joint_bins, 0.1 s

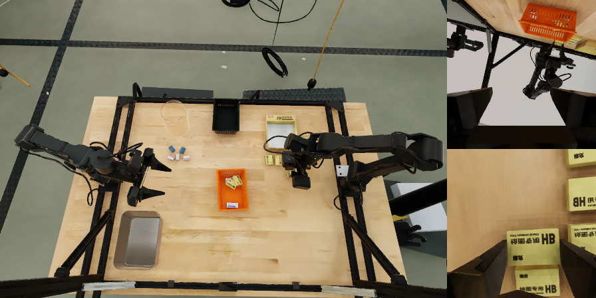R joints -17 75 34 -37 -8 -13, 46 -238 30, -5 25 -97, 100 -5 -7, 40. L joints -20 20 14 -6 -11 -17, -57 211 201, -15 -97 -21, 96 -10 -25, 80. Camera -295 25 1009, 40 0 -92, 2 -100 0

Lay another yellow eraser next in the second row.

128 129 127 130 128 128 0 128 128 128 128 128 128 255
